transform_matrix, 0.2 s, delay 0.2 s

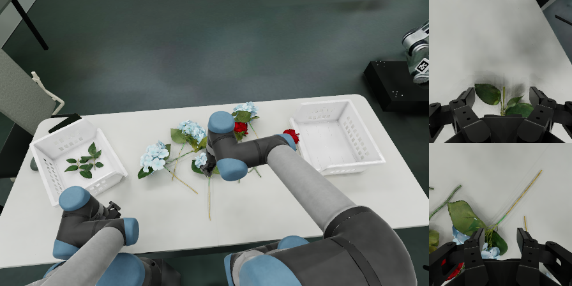R 341 -42 158, 1 9 -100, -60 80 7, 45. L 205 386 26, 0 1 -100, -82 57 0, 76. Camera -99 -19 976, 57 -4 -82, -9 -100 -2
right matrix: -0.800 -0.600 0.012 0.341 -0.597 0.797 0.091 -0.042 -0.065 0.066 -0.996 0.158; gripper: 0.045
left matrix: -0.571 -0.821 0.000 0.205 -0.821 0.571 0.008 0.386 -0.007 0.005 -1.000 0.026; gripper: 0.076

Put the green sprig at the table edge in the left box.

right matrix: -0.726 -0.688 0.003 0.286 -0.687 0.724 0.060 -0.212 -0.043 0.041 -0.998 0.157
